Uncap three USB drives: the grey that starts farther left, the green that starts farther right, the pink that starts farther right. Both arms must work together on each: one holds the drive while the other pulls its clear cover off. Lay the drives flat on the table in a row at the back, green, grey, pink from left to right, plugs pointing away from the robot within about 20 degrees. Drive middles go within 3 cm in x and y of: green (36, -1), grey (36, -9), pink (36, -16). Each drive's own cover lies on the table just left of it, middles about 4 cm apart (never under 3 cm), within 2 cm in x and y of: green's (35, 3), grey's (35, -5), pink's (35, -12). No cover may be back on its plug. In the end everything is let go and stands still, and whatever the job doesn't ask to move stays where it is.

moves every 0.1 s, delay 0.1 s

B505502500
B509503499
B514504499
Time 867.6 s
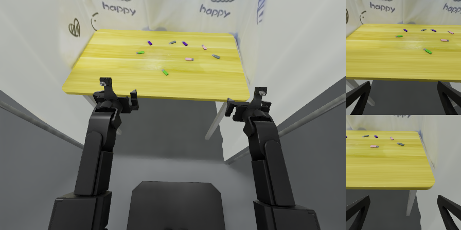C560 R566614337505539592600499495099e571608217 L448608343504533594600499497099e435609223

B518506499
B519506500
B520506500
B520506499
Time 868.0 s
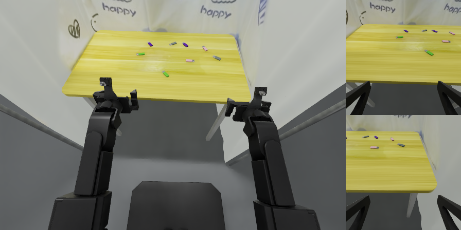C560 R570615334505539592600499495099e576609214 L453608340504533594600499497099e439609220

B520506499
B520507499
B520507499
B520507499
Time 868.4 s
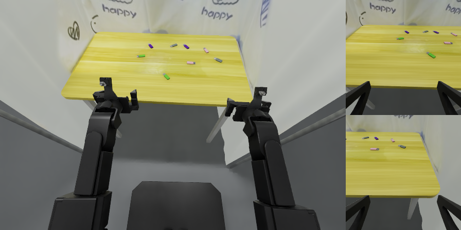C560 R567613333505539592600499495099e572607212 L450607340504533594600499496099e436608219

B520507499
B520506499
B519506499
B519506499
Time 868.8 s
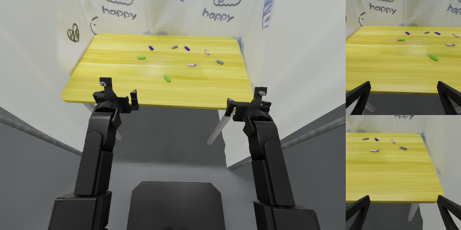C560 R570615335506539592600499494099e574609214 L452609342504533594600499496099e438609222

B519506499
B519507499
B520507499
B520507499
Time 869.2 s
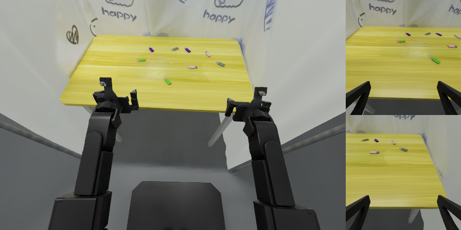C560 R567615339505539592600499495099e573609219 L450609346504533594600499496099e436609225

B520506499
B520506499
B520506499
B520506499
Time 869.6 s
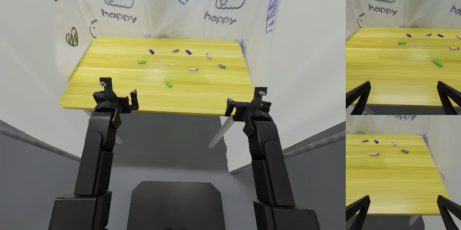C560 R568614334505539592600499495099e574608213 L451607340504533594600499497099e437608220

B520507499
B520507499
B520507498
B519506498
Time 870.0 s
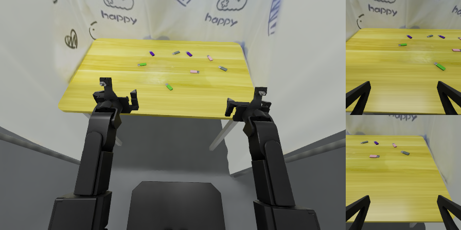C560 R569615335505539592600499495099e574608215 L451608342504533594600499496099e437609222

B519506499
B519506499
B520506499
B520507499
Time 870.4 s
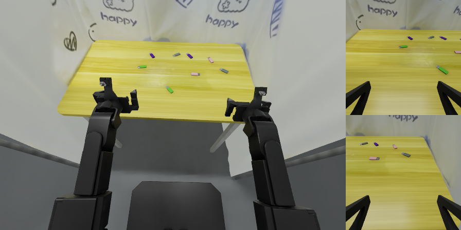C560 R569615334506539592600499494099e573609214 L451609342505533594600499495099e436609222

B520507499
B520507499
B520506499
B520506499
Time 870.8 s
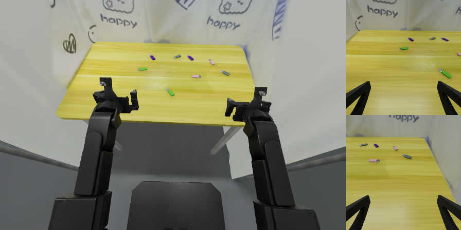C560 R570613335505539592600499495099e575607215 L453606342504533594600499496099e439607222

B520506499
B519506498
B519507498
B519507499
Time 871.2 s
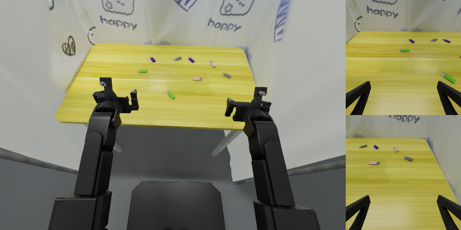C560 R574616334504539592600499496099e580609214 L456609340503533594600499497099e444610219

B520507499
B520506499
B520506499
B520506499
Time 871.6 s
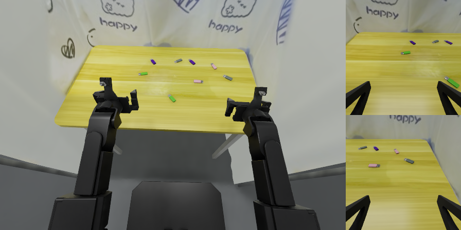C560 R567612338504539592600499496099e573605217 L449605343503533594600499497099e437606223

B520506499
B520507499
B520507499
B519507499
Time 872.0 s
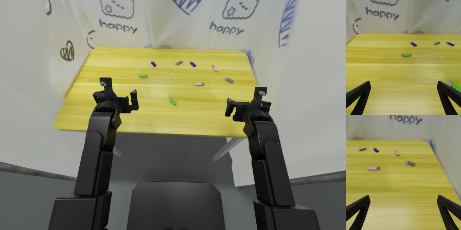C560 R565613336505539592600499495099e569607216 L447607343504533594600499496099e433607223

B519506499
B519506499
B519506498
B520506498
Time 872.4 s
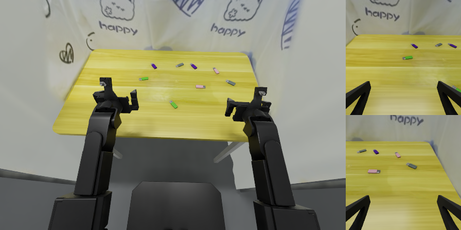C560 R568613336505539592600499495099e574607216 L451607343504533594600499496099e437608222

B520507499
B520507499
B520507499
B520507499
